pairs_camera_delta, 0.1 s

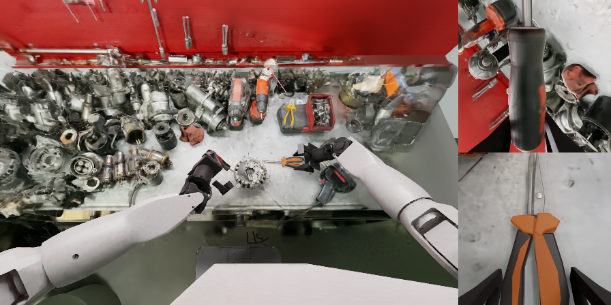R 291 41 984, -64 27 72, 8 -91 41, 61. L -61 14 779, 17 -52 84, -64 59 49, 29. Base. Head 0 66. Camera 934, 0 -40 -92

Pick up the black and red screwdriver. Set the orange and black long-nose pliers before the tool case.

R: position x=-2 y=-3 z=-1 rotation rx=+0.3 ry=-0.2 rz=+0.0 grip=+21 | L: position x=+49 y=-10 z=+4 rotation rx=+9.7 ry=+3.5 rz=+2.3 grip=-16
